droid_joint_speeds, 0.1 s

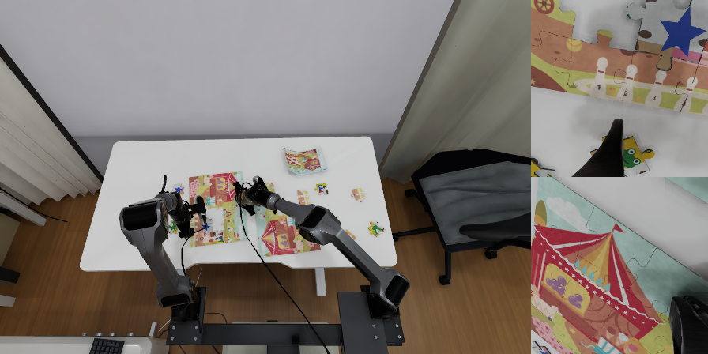R joints 50 156 -126 -3 34 108, 395 163 16, 31 36 -88, -75 -47 -46, 0. L joints 10 108 -45 1 28 80, 274 354 51, 1 1 -100, -94 -33 -1, 74. Camera -142 33 1144, 50 2 -87, -1 -100 -2

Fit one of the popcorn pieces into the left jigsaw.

[0.00, 0.00, 0.00, 0.00, 0.00, 0.00, 1.00, 0.49, 0.00, 0.02, -0.05, 0.00, -0.05, 0.25]
